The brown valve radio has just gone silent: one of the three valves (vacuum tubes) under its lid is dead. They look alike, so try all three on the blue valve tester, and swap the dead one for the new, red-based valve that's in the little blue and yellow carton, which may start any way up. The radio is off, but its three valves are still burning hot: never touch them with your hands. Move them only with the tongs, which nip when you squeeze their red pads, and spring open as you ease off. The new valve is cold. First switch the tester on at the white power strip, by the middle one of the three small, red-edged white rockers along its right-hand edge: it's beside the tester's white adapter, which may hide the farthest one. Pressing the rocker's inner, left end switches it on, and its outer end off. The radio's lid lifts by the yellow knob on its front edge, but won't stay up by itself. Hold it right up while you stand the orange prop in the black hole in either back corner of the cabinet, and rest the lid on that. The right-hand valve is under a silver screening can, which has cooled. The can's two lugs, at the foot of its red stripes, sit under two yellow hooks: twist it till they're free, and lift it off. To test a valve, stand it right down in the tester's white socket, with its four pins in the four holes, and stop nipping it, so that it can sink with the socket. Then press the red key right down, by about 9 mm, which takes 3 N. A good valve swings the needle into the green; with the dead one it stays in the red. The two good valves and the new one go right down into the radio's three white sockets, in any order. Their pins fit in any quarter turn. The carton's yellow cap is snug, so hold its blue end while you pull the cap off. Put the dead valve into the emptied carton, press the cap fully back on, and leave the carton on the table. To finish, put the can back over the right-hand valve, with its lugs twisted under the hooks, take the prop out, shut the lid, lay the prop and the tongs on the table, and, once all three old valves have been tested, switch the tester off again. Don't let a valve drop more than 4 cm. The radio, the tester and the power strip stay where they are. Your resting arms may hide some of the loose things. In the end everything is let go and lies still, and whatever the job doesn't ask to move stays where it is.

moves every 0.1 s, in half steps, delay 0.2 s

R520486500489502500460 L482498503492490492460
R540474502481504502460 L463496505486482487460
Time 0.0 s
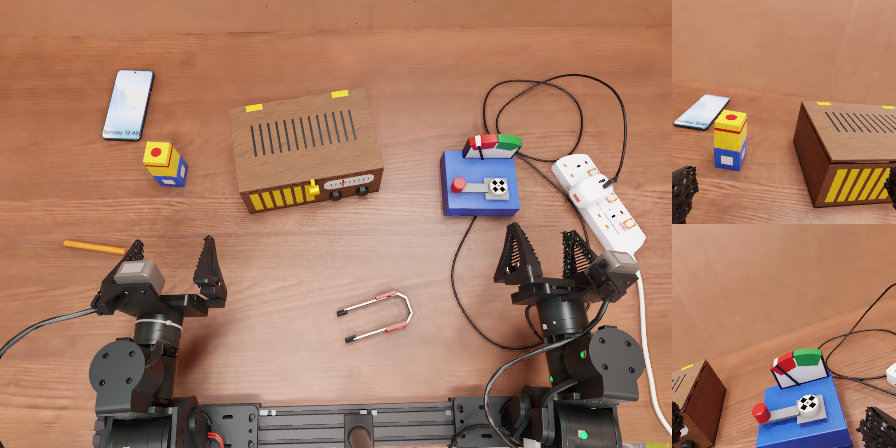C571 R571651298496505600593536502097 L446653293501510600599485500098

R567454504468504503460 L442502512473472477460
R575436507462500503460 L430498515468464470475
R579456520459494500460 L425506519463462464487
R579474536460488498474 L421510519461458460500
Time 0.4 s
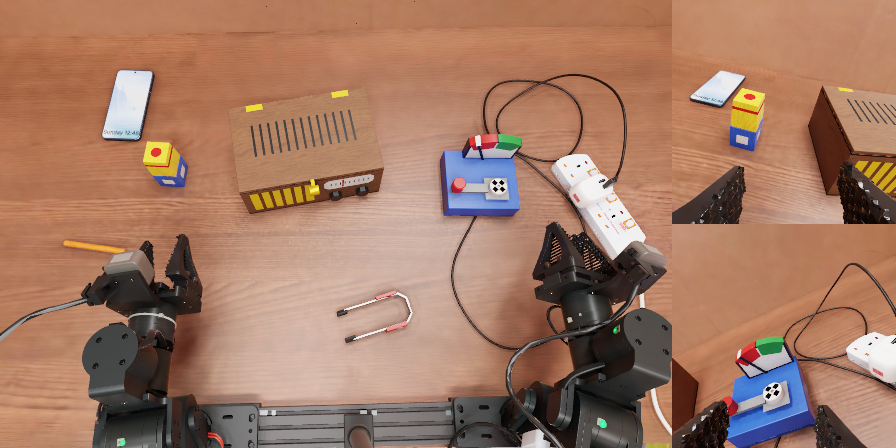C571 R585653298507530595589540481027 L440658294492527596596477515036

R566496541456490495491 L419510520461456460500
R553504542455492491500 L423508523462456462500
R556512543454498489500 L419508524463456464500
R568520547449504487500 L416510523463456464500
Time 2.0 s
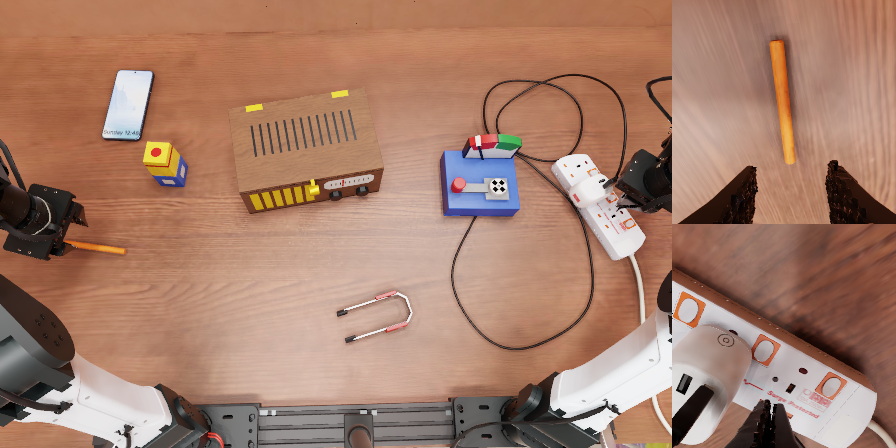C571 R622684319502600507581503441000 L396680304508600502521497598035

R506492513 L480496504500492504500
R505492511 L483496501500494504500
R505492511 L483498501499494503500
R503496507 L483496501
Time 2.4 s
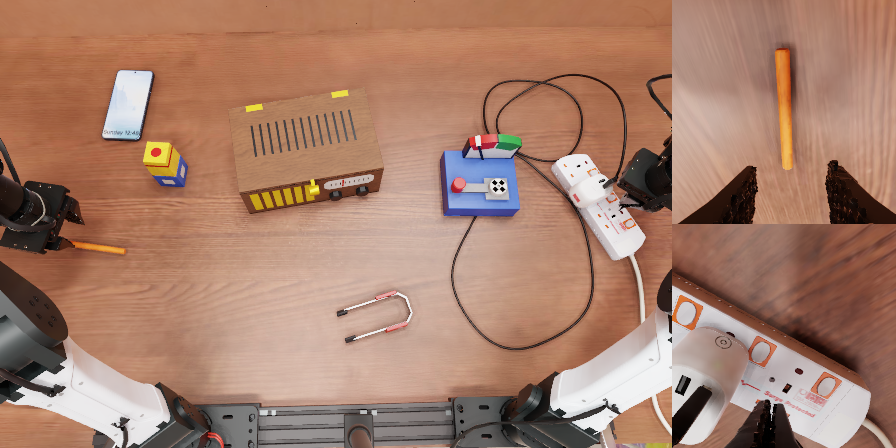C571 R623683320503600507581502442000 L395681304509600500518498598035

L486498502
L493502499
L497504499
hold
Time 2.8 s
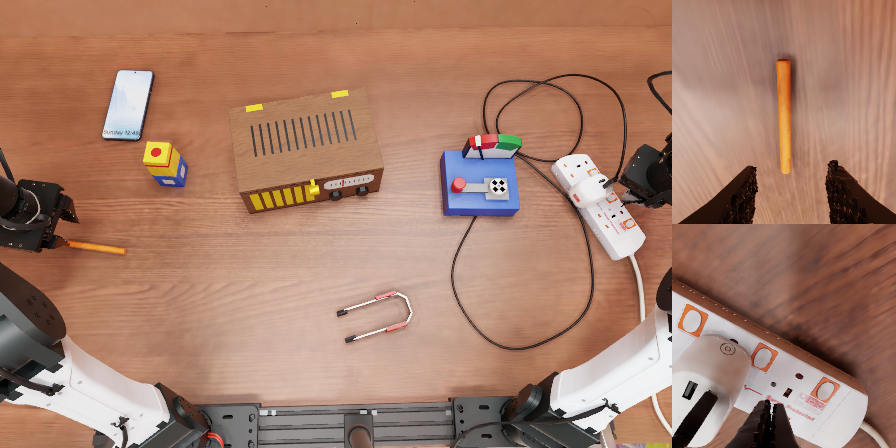C571 R623683321504600507581501442000 L393680305507600500516498599035

hold
hold
hold
hold
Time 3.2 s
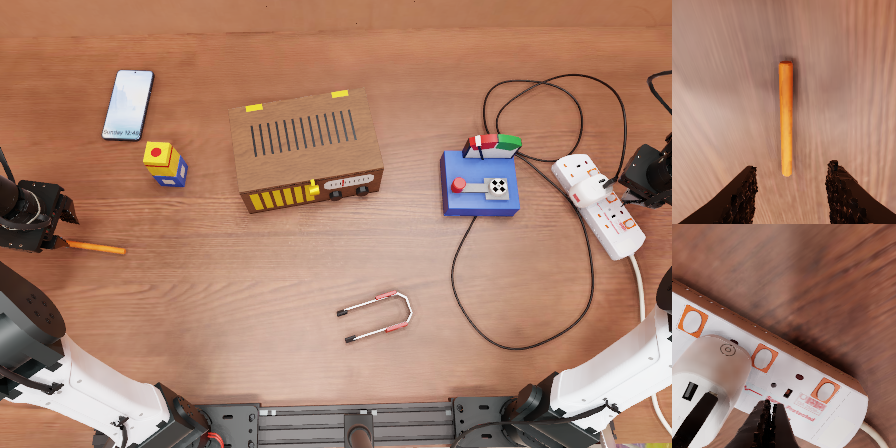C571 R623683321504600507581501442000 L393681305507600500515499599035

R497516503
R497528508
R494536507497498499500
R494538501
R494532496
R494532492
R493532488
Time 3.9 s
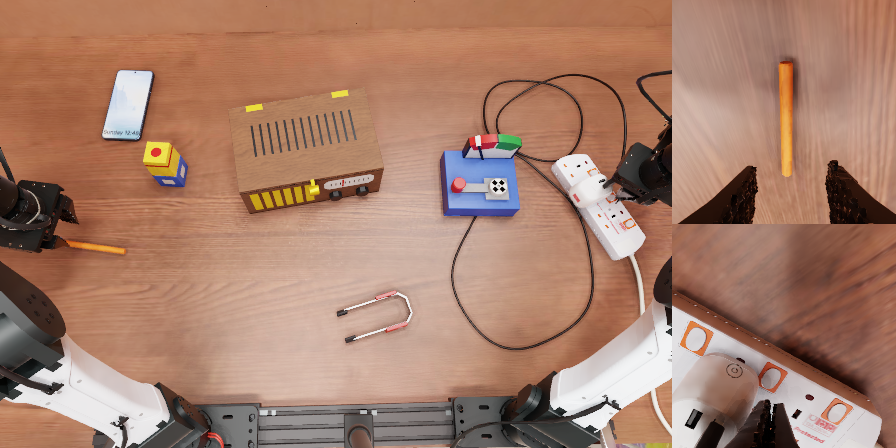C571 R623686324505600508582501443000 L393681305507600500515499599035

R492536486
R491536484
R492536486
R491530484
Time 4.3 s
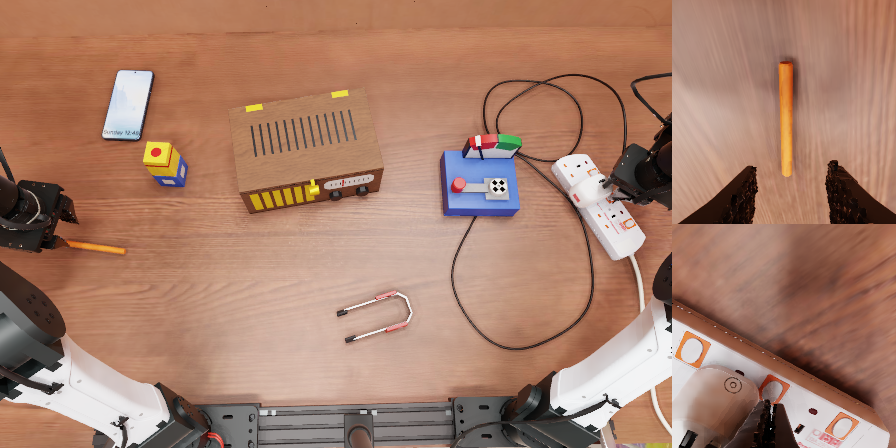C571 R623689324505599509582501443000 L393681305507600500515499599035

R491526484
R491520484
R494518485
R494518485
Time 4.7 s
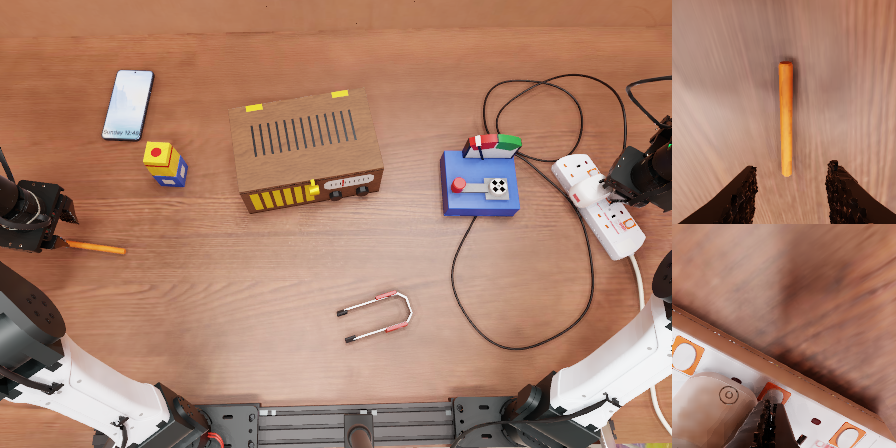C571 R623691324505600508582500443000 L393681305507600500515499599035

R494518485
R494514487
R496510491
R497508493
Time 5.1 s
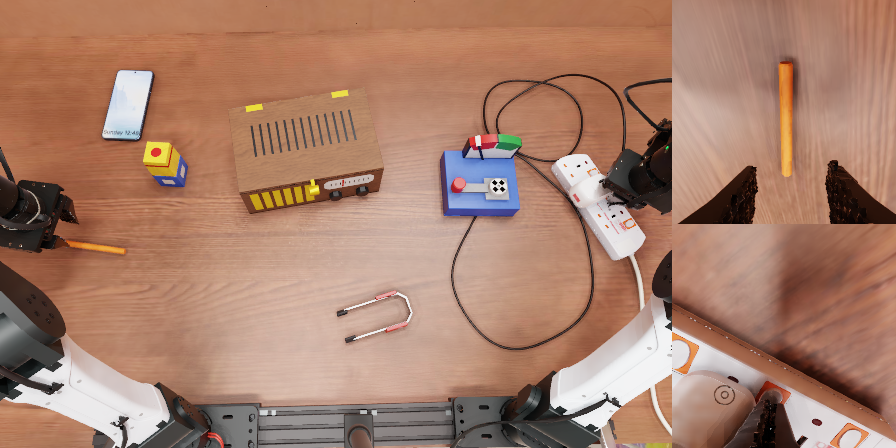C571 R623692323505600507582500443000 L393681305507600500515499599035

R497508493
R508484503506500498500 L510528487497500497500
R520462511510502493500 L519558474491498495500
R523438508510504493500 L521582469491498495500
R527416506510504493500 L519588472491496495500
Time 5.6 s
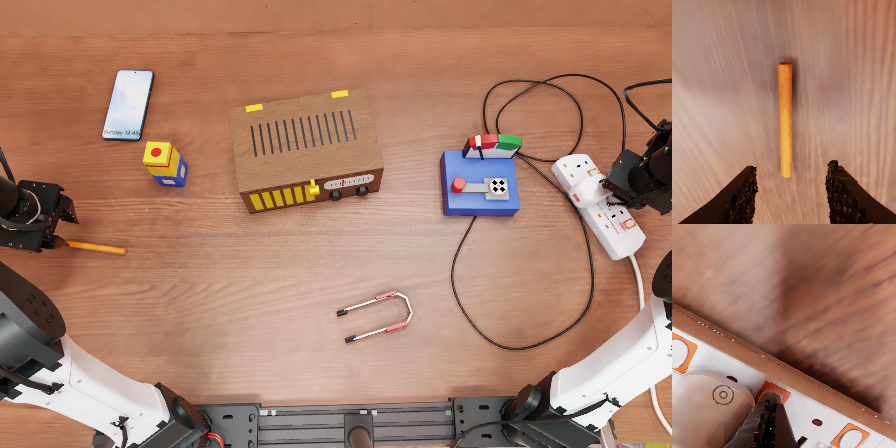C571 R623692323505600507582500443000 L393683304507600500515499599035

R518418497506502498500 L506566489495496498500
R513428490504500498500 L499546498498498501500
R515440494507500497500 L496528502
R519444505510500493500 L500522496500498500500
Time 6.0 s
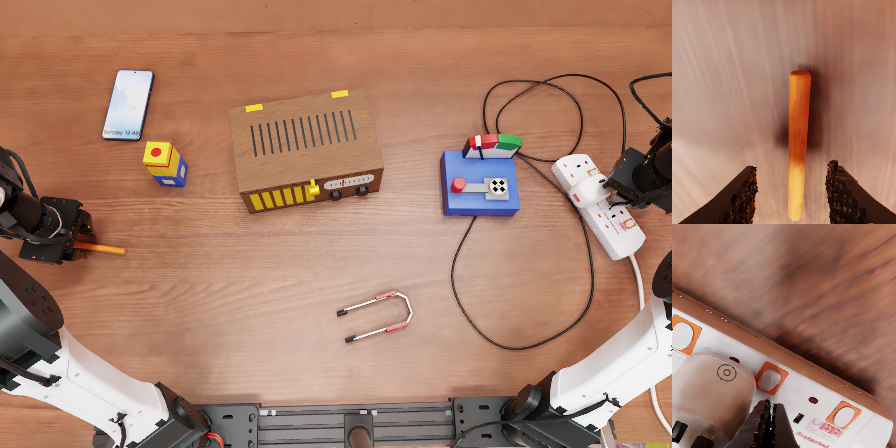C571 R621689321502600502582500442000 L394694304508600499514500599035

R523444512514500492500 L503520492
R523444512514500492500 L504518489
R523444512514500492500 L508518488
R523446512514500492500 L510516487
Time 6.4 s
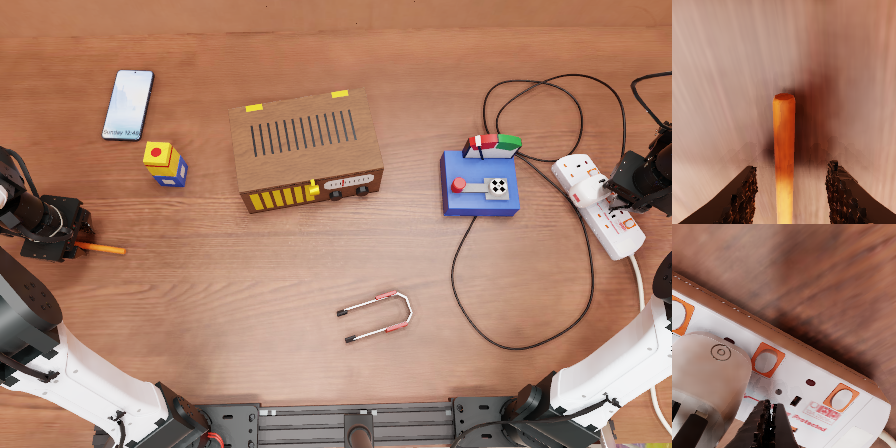C571 R621689320501600501582499442000 L393695305507600501514498599035

R520452511512500493500 L510514487
R511472506507500497500 L510514487
R504492500 L510512487
L507508491
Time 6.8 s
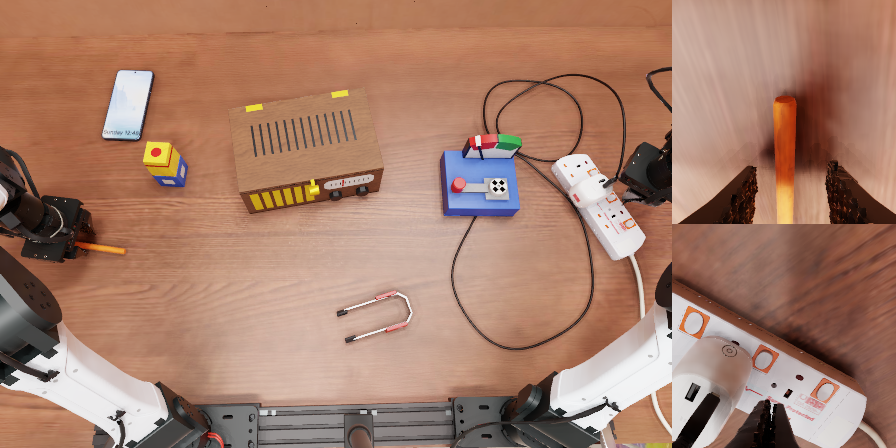C571 R624681322505600507582500442000 L393696305507600500514499599035

R500504500 L503504497
R498504501
R498504501
R498504501
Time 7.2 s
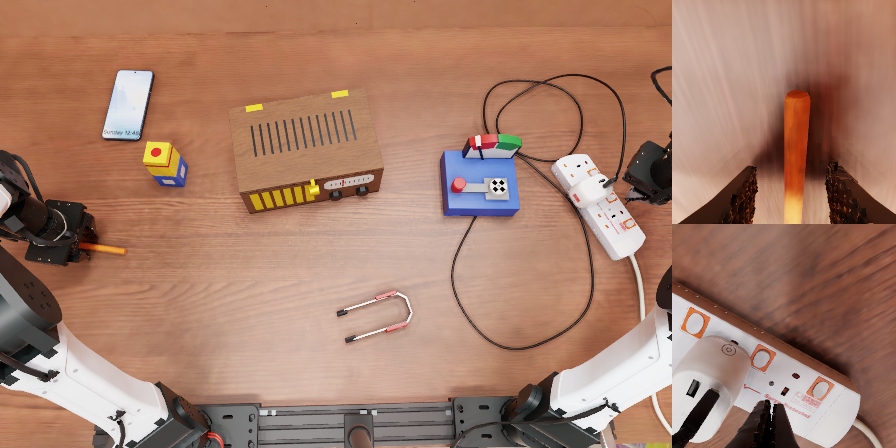C571 R624681321505600507582500442000 L394697304508600499514499599035

R498504501
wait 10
R503478486 L501502497498500501473
R508454473 L501502497498500501473
R472442460503492501536 L501502493496500502488
R433436455510484498536 L503502492
R383442466520476496521 L503502492
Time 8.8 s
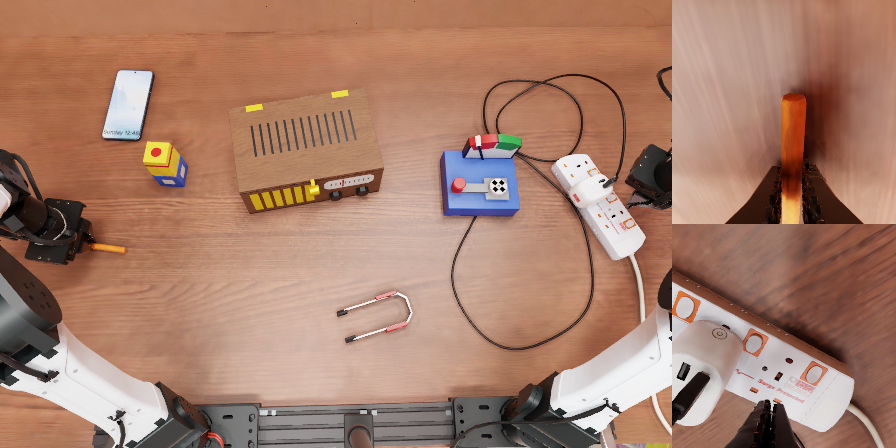C571 R624679317503600503581499442015 L393697304508600501513498599010

R351464482526472495500 L503502492
R338482494528470494500 L503502492
R339488485526474495500 L503502492
R342490483526476495500 L503502492
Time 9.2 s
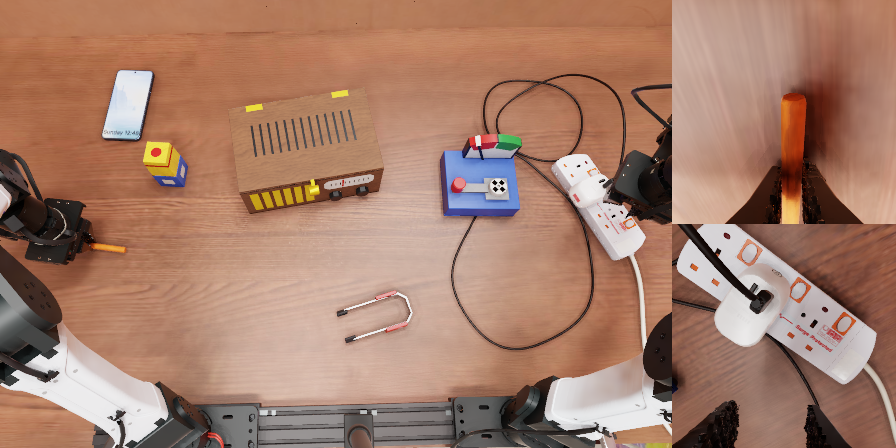C571 R605670314507598518589502455036 L393697304508600501513498599010

R345492484528478494500 L503502492
R347496483528480494500 L503502492
R352502481526482495500 L501502493
R357506481527484493500 L501502493
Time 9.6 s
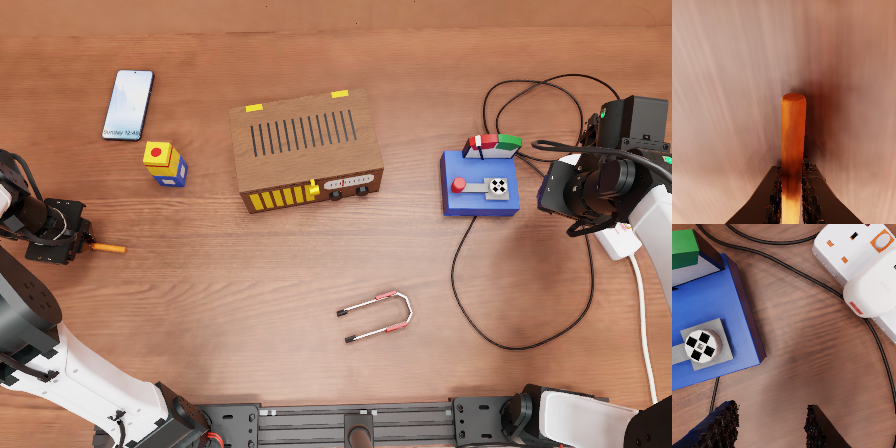C571 R577667314505593537596506473036 L393697304508600501513498599010

R361510482529486492500 L501502493
R366522482526488491500 L501502493
R370530482525488487500 L501502493
R374534485527488486500 L501502493
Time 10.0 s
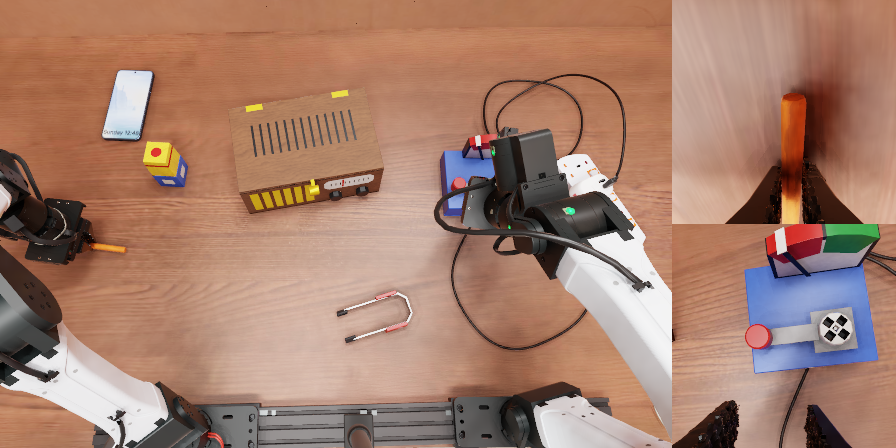C571 R549666314499585553599507491036 L393697304508600501513498599010

R376542486526488484500 L501502493
R371530493531488486500 L501502493
R360512504535488491500 L501502493
R366512502535488491500 L501502493
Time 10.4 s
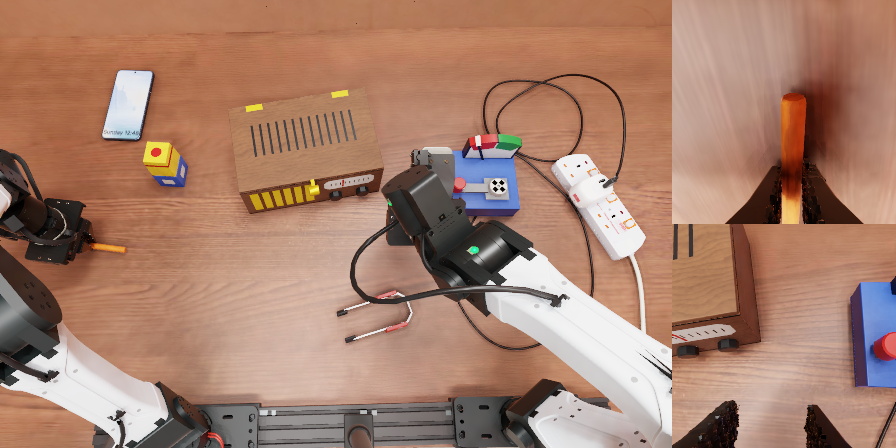C571 R522669313492575566600505506036 L393697304508600501513498599009

R368510503535488491500 L501502493
R400500502530490494500 L501502493
R427490503523494499500 L501502493
R465484504517498499500 L501502493
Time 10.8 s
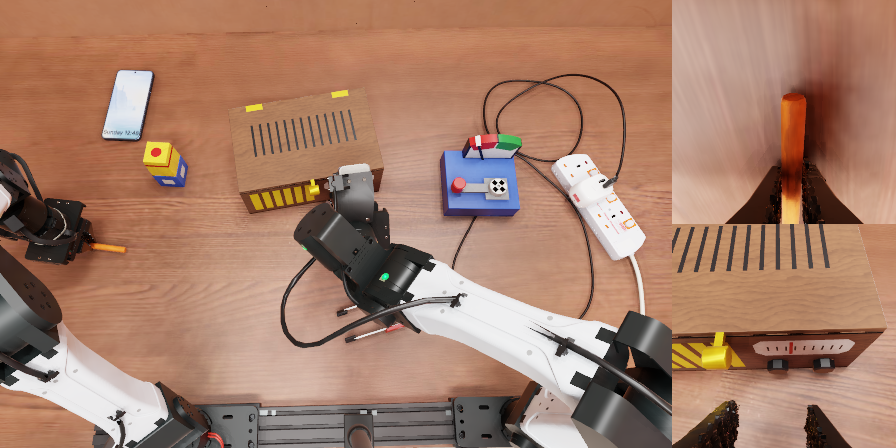C571 R498672313485563576598501518036 L393697304508600501513498599009

R482486503512500497500 L501502493
R493496499507500495500 L501502493
R493498499505500496500 L501502493
R494500496 L501502493
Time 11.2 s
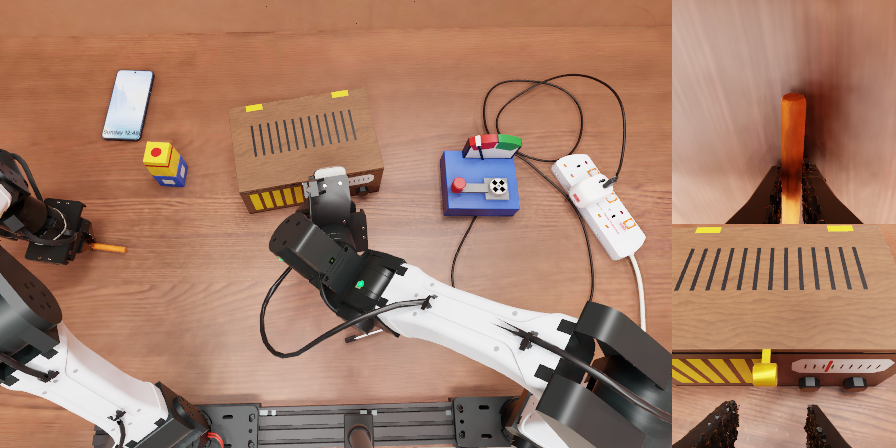C571 R494670315484559579598502518036 L393697304508600501513498599009

R494502496 L501502493
R496502495 L501502493
L501502493
L501502493
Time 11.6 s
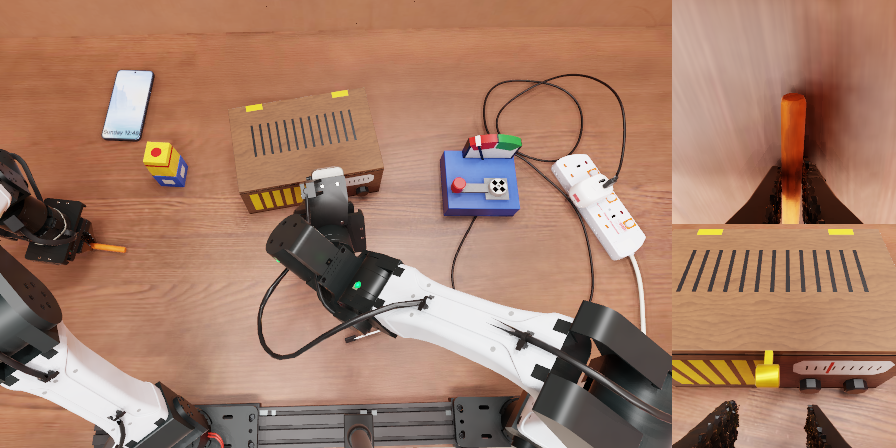C571 R494670314485558580598500518036 L393697304508600501513498599009

L501502493
L501502493
L501502493
R497514523 L497482508502504506500
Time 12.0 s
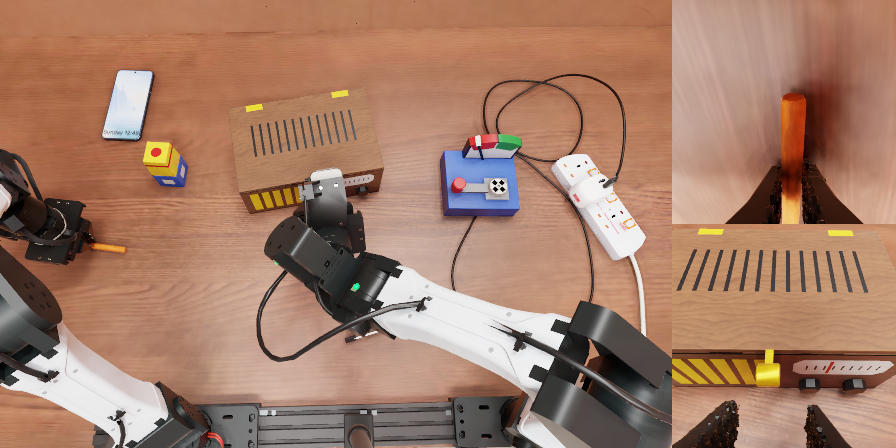C571 R494670314486558580598499518036 L393697304508600501513498599009

R495528548499500503500 L492464523508506509500
R492538552 L493434525508506509500
R497538549497500497500 L494404527509506511500
R496522530 L512404532521514517500
R498510516 L528418536533522525500
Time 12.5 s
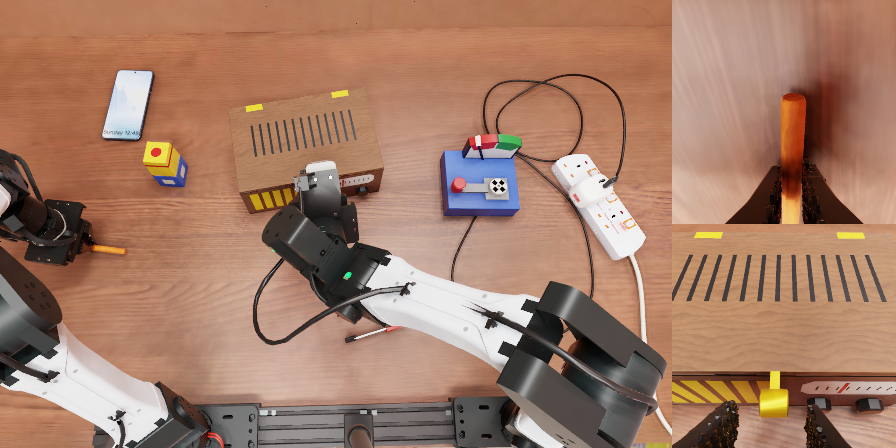C571 R491675321485556581598499518036 L394694303509600497513502599009

R505502511 L550432535540532531500
R507500510 L563442534540538533500
R506502508 L563440540545542537500
R506502508 L563436540545544539500
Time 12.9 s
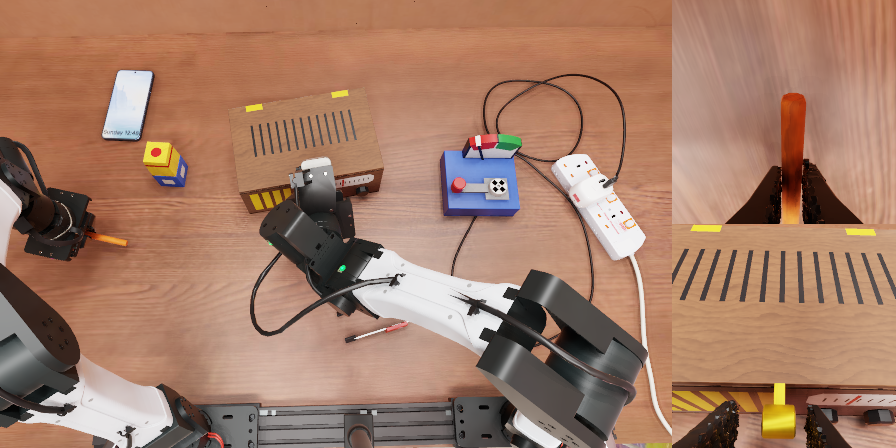C571 R490676322485557581598498519036 L400686307494598516526486596009

R505500507 L562434538543546540500
R502500504 L562436538543546540500
L562436538544544542500
L563438536542544543500
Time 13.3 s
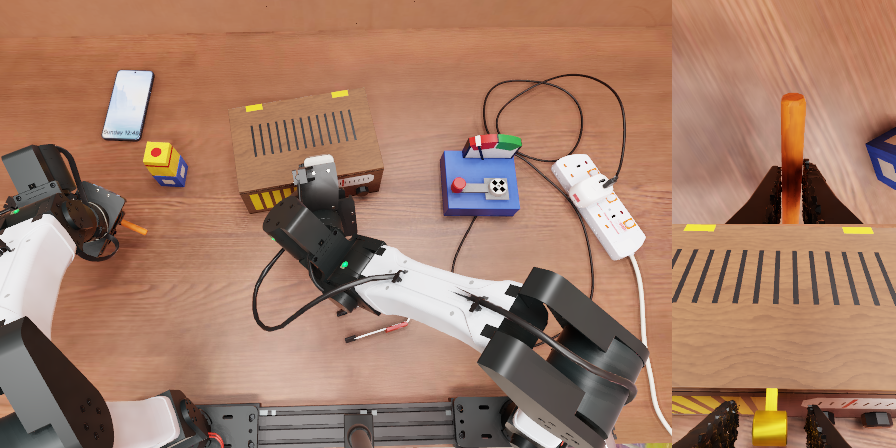C571 R491676323485557580598499519036 L411679313480587544550470581009

L563438536542544543500
L563438536543544544500
L565438535543544544500
L567438534542544547500
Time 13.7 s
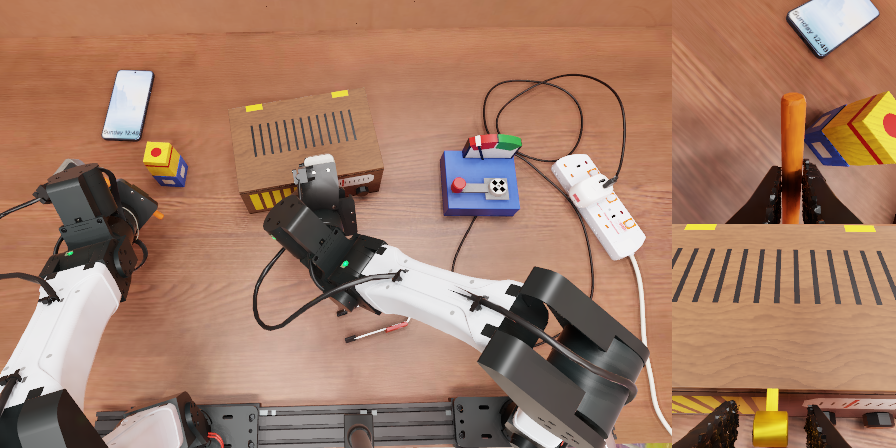C571 R491676323485558580598500519036 L421672319475567570572464559009

L571446533540546546500
L578454534537548545500
L578456534538548547500
L580460535536548548500
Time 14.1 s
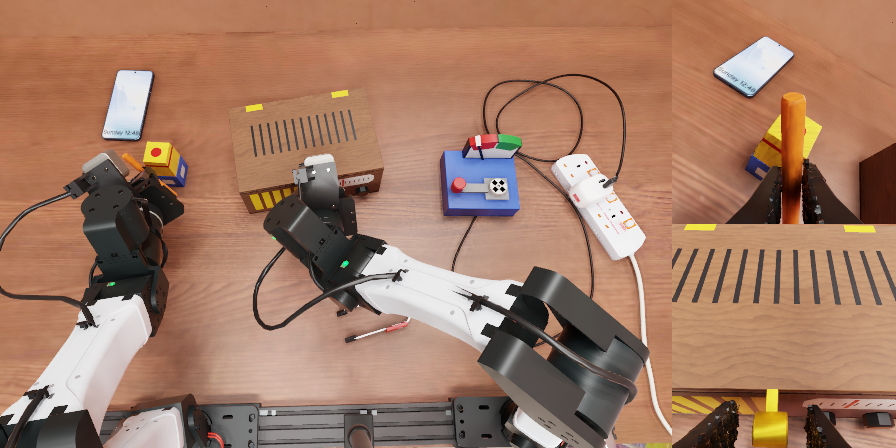C571 R491676323485558580598500519036 L430663325480539590589470533009

L576464530533546547500
L572464530532544545500
L559470525526536541500
L551476522522530536500
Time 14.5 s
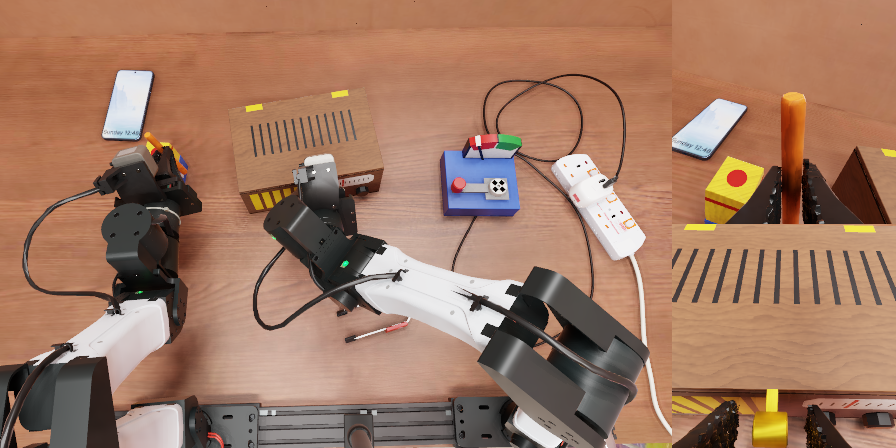C571 R491676323485558580598500519036 L438657330490513599598485511009

L541482515513522525500
L533486510507518517500
L527484508507514510500
L525482507506514508500
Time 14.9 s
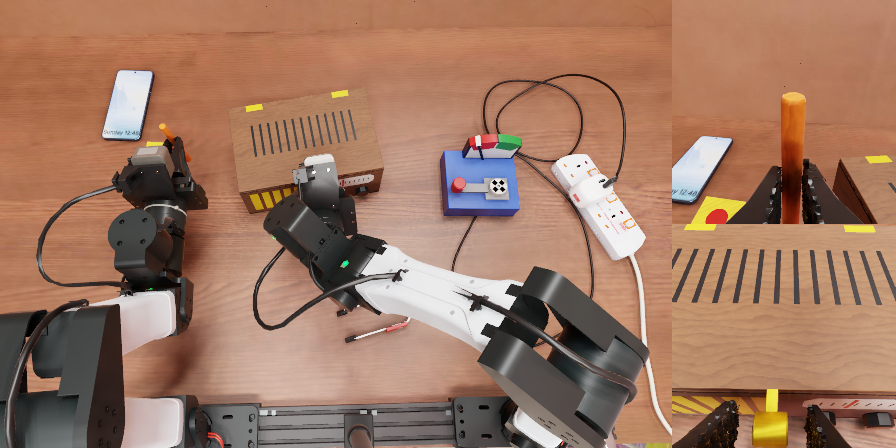C571 R491676323485558580598500519036 L441656332497505600600497503009

L523484508505512507500
L523484508505512507500
L520484506504510505500
L514484507505506502500
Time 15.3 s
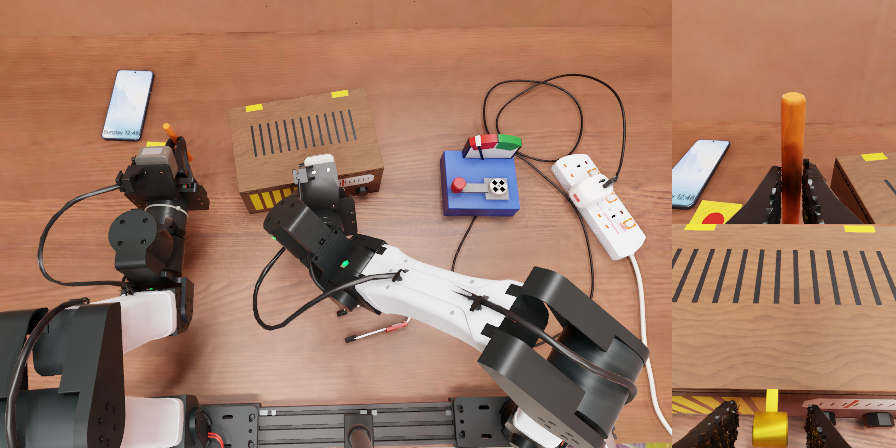C571 R491676323485558580598500519036 L443656332500505600600499501009

L507484506505504502500
L502484506
L500488504
L497490503
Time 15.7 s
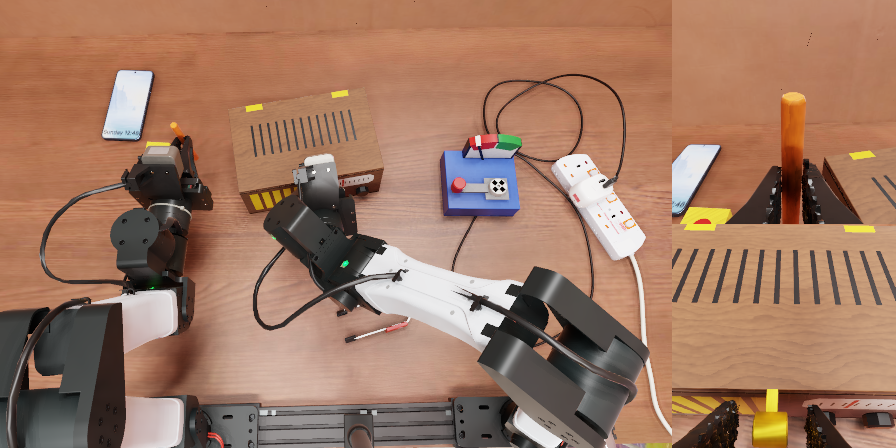C571 R491676323485558580598500519036 L445655333503504600600500497009

L498494501
L498496501
L497496499
L497496499
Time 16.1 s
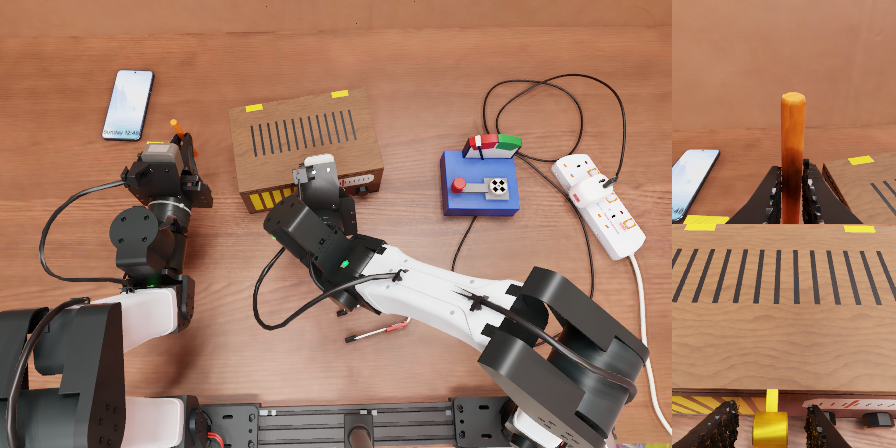C571 R491676323485558580598500519036 L445654333503503600600500497009

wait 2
R500498500500500500475
R500498500500500500475
R500498500500500500487
R500498500500500500494
R500498500500500500494
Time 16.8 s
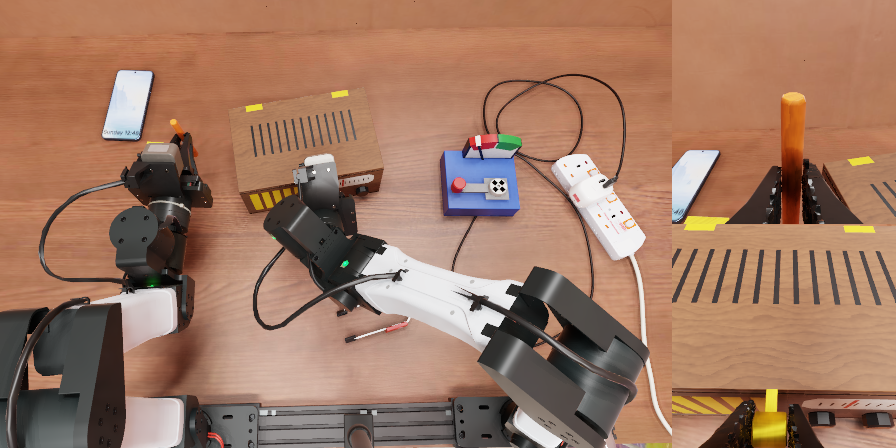C571 R491676323485558580598500519017 L445654333503503600600500497009

R500498500500500500494
R500498500500500500504
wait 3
R497486499503500501500
R496472495505500502500
R494448496511500504500
R492424497515500504500
R500400511519502505500
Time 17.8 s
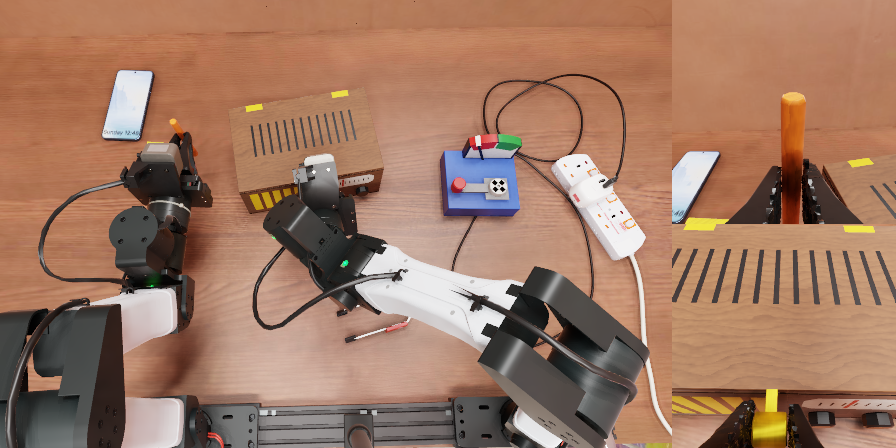C571 R491675323485558580598499519017 L445654333503503600600500497009

R508386525522504506500
R505384531524504505500
R502388536524504505500
R497408543519502505500
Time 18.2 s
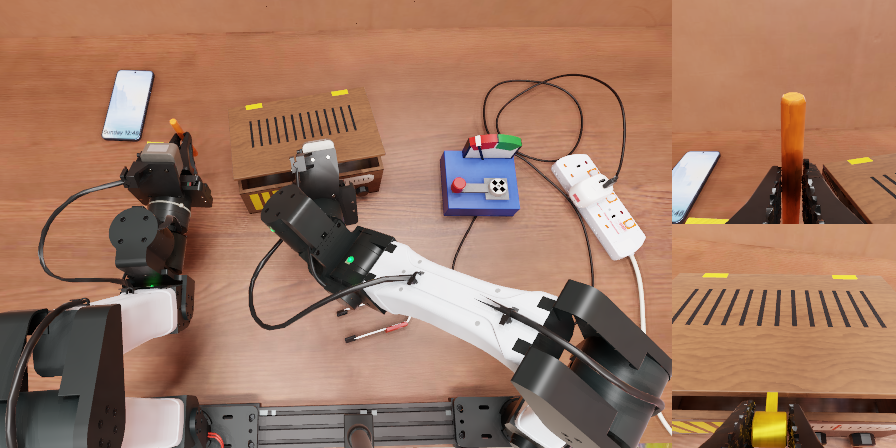C571 R490661326484550585598499519017 L445654333503503600600500497009

R490426548516500502500
R490430557516500502500
R488434562516500502500
R486440569519500503500
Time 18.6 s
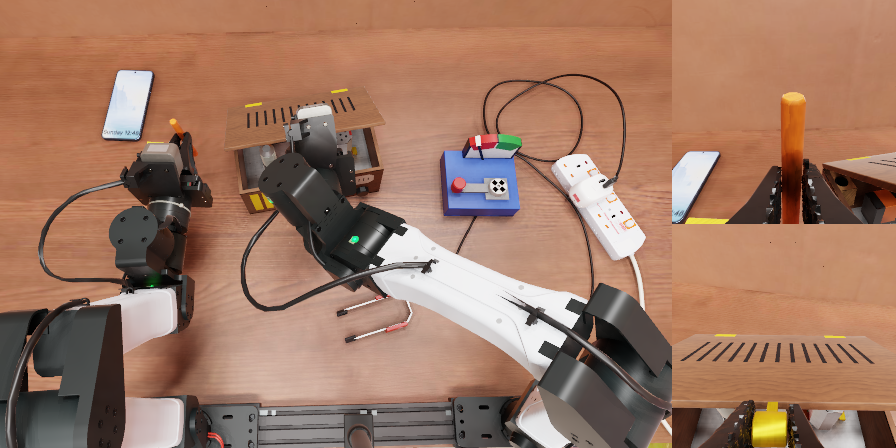C571 R489647334483541589598500519017 L445654333503503600600500497009

R487444575519500503500
R485452581518500501500
R484458583516500502500
R485470581516500502500
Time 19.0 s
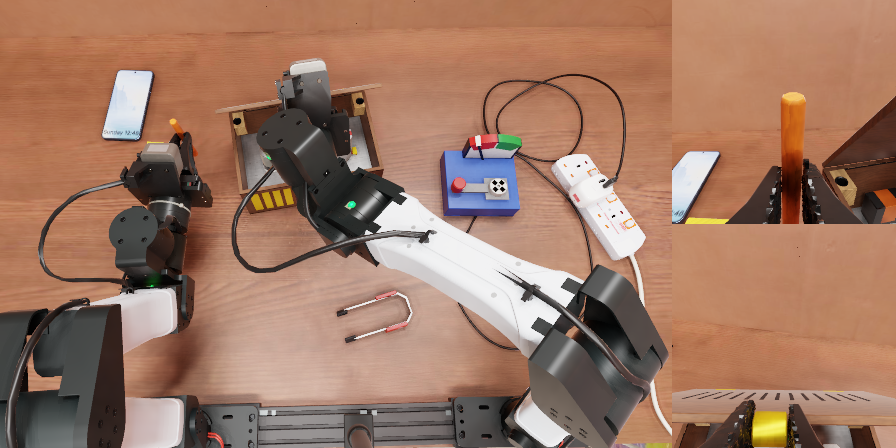C571 R486637346482532593598500519017 L445654333503503600600500497009

R486478574514500503500
R488486562512500502500
R488492553510500502500
R493498534507500501500
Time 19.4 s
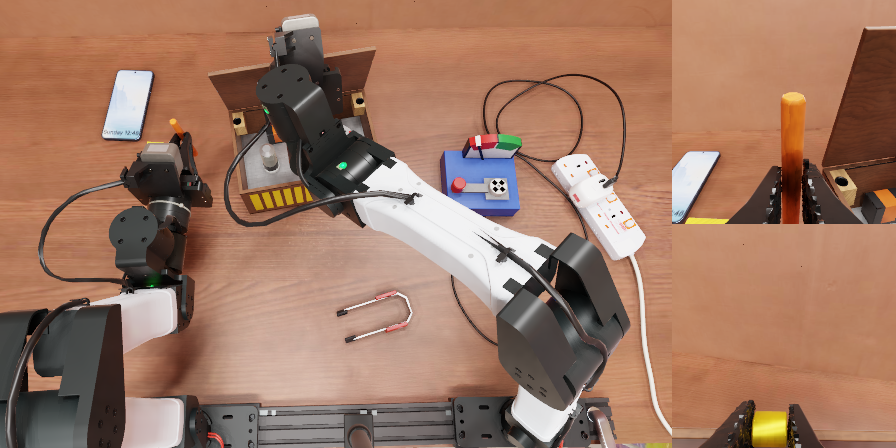C571 R484632358482524595598500519017 L445654333503503600600500497009

R495500519
R498502510
R498502510
R497502508
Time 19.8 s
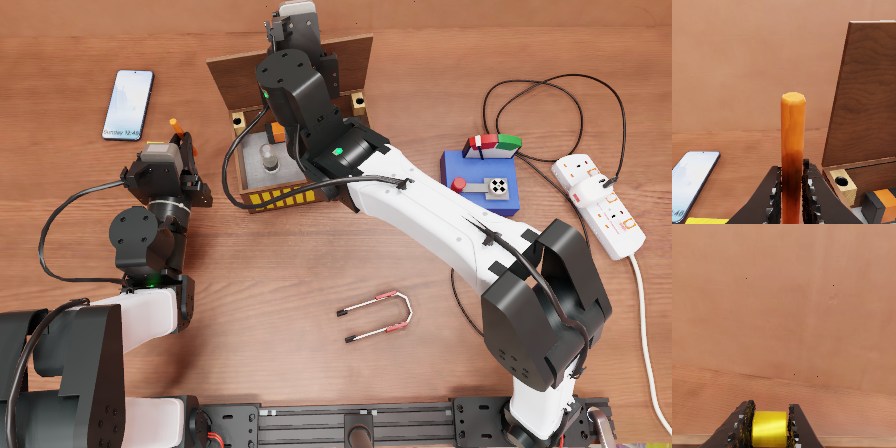C571 R483632361482522596598500519017 L445654333503503600600500497009

R498502510
R498504505
R499504503
hold
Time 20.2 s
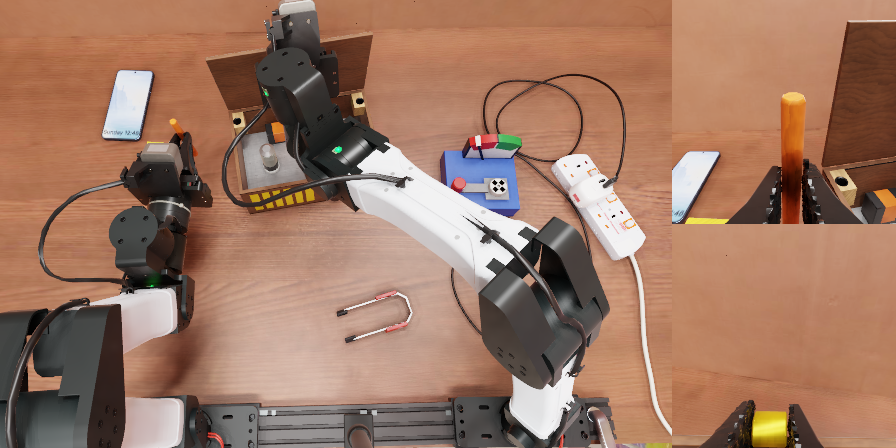C571 R483632362482521596598500519017 L445654333503503600600500497009

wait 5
L512500519497498499500
L524500540497494499500
L547490569502494499500
L560492587502492499500
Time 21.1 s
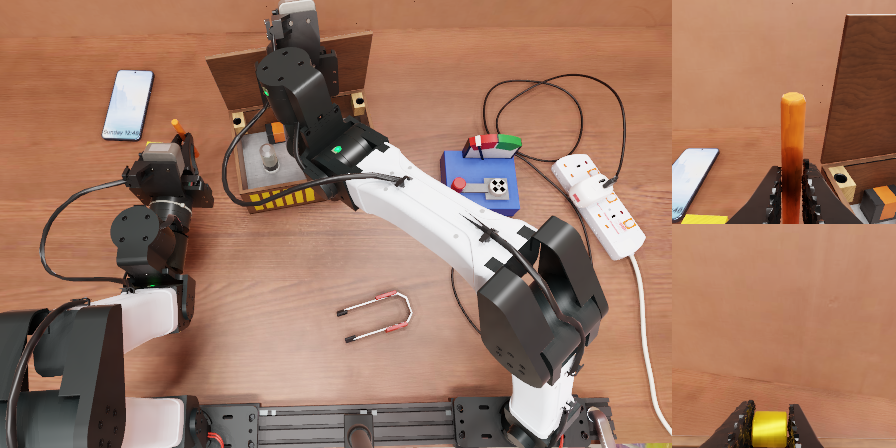C571 R483632362482521596598500519017 L447654335504504600600500496009

L554508579497494499500
L544514566497494499500
L524526546
L517538534499496498500
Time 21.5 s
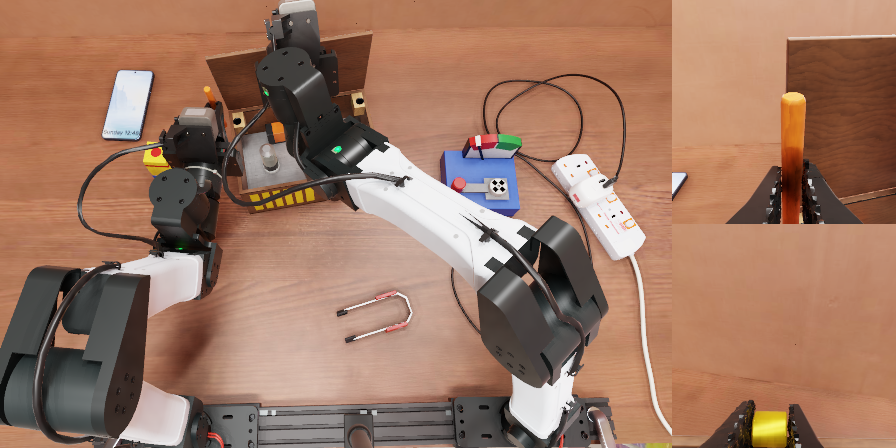C571 R483632362482521596598500519017 L458652347504502600600500496009

L504534520
L502524514
L502510510
L504506509
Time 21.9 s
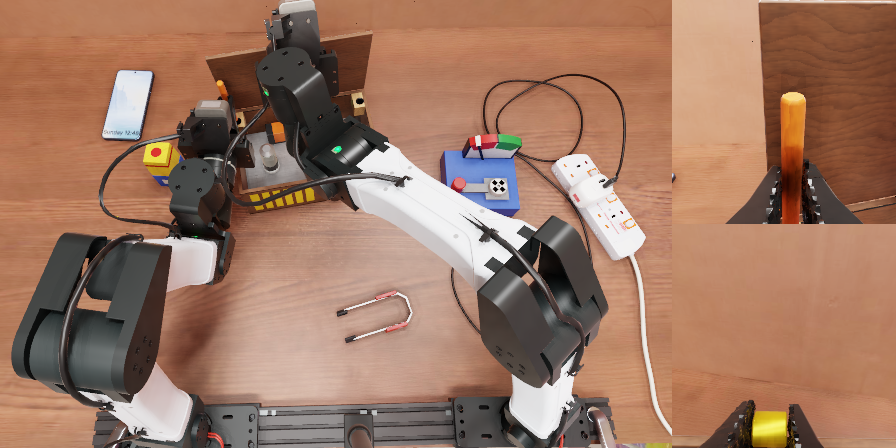C571 R483632362482521596598500519017 L459656350503503600600501497009

L504506509
L504508509
L503508507
L502506504
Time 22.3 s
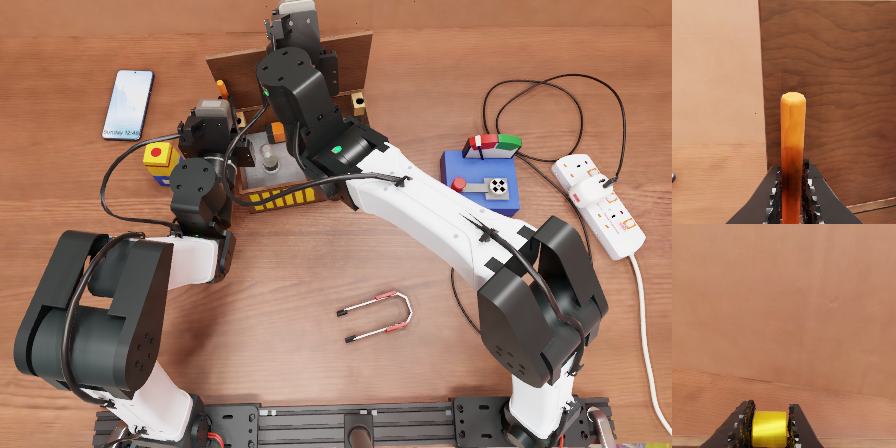C571 R483632362482521596598500519017 L459656351503502600600500497009

hold
hold
hold
hold
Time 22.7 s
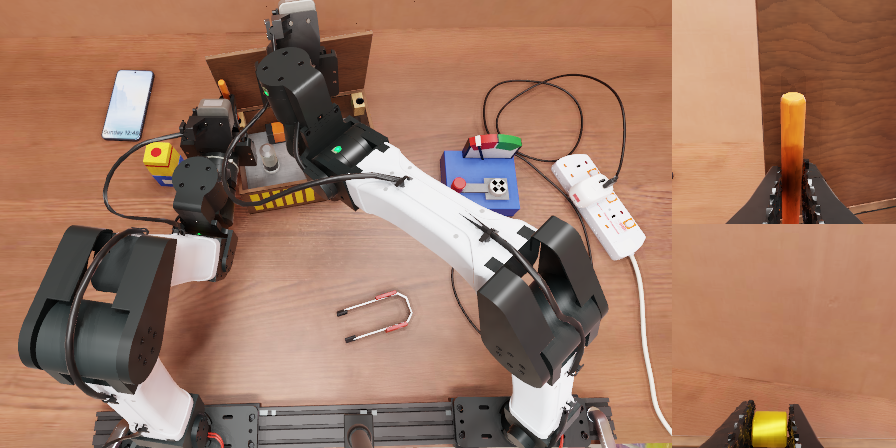C571 R483632362482521596598500519017 L460657351502502600600500498009

L500508500498500501500
L500514500496500502500
L500516500494500502500
L500516500
L500518500494500502500
L500522500492500501500
L500520500492500501500
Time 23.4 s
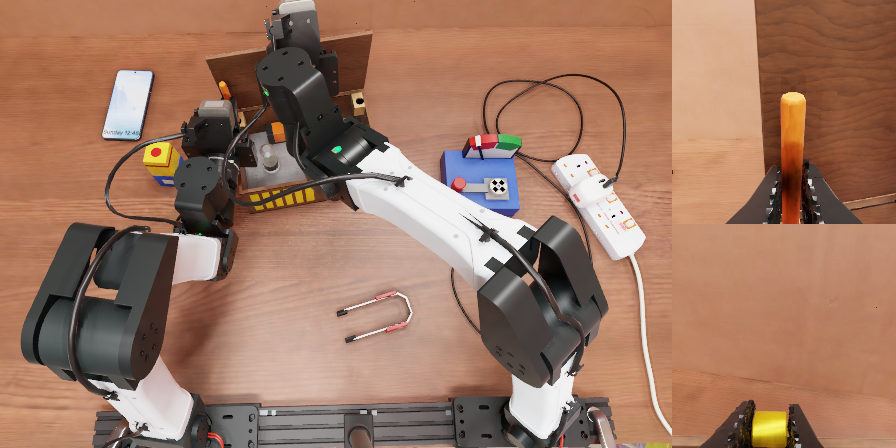C571 R483632362482521596598500519017 L460659351502504600600500498009

L500524500492502501500
L501526497492502501500
L501522497494502501500
L501518497
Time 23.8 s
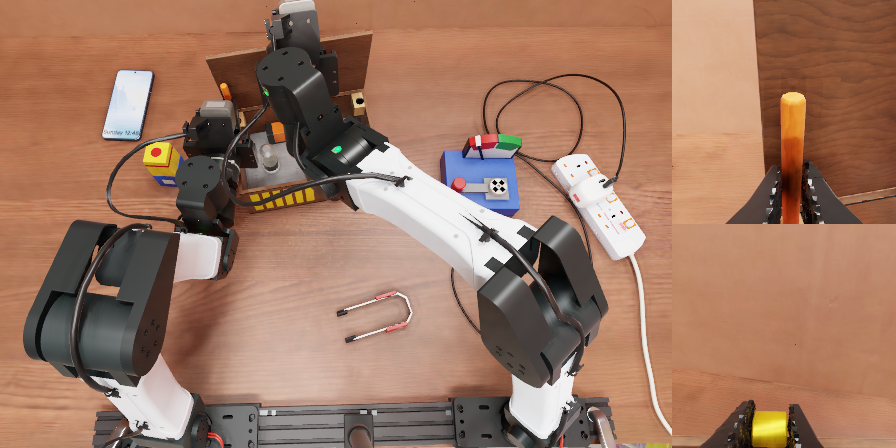C571 R483632362482521596598500519017 L460661352502506600600500498009

L501516497
L500514496
L500512496
L500510496
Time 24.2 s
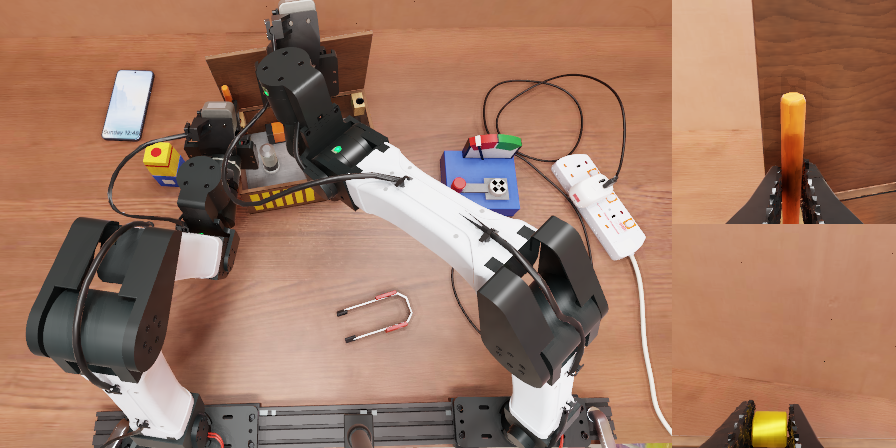C571 R483632362482521596598500519017 L460661352502507600600500498009

L500510496
L498510496
L500510496
L498510496
L500510496
L500508496
L501508497
L501508497
L503508497
L501508497
L501506497
L501506497
L502504499
L502504499
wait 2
L500502491498500501517
L498502481498500501517
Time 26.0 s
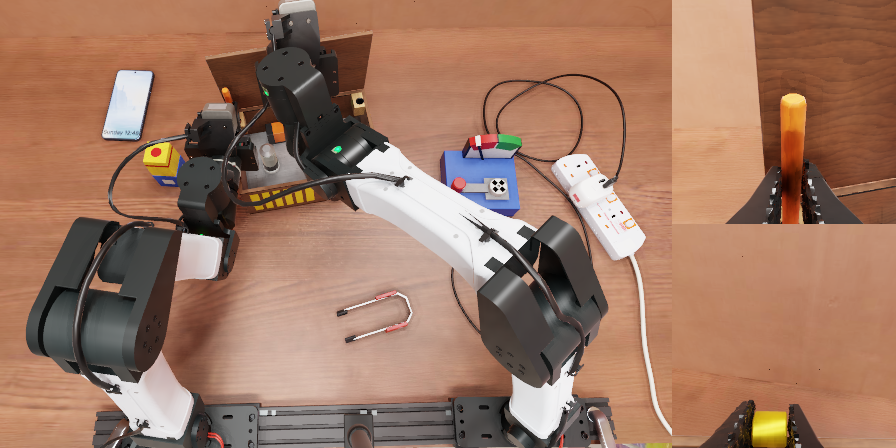C571 R483632362482521596598500519017 L460662352502508600600500498009

L496490460503500501510
L493464449509498500500
L495454454513496499500
L497450468514496498500
